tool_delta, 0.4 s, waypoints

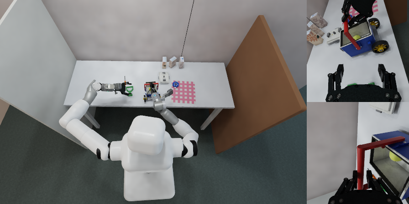R -11 1101 732, -24 36 90, 4 93 -36, 19. L -176 1103 694, 88 43 21, 0 45 -89, 70. Camera 1245, 1 89 46, 100 -1 0

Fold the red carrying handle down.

R499514485482495502499 L500500500500500500501
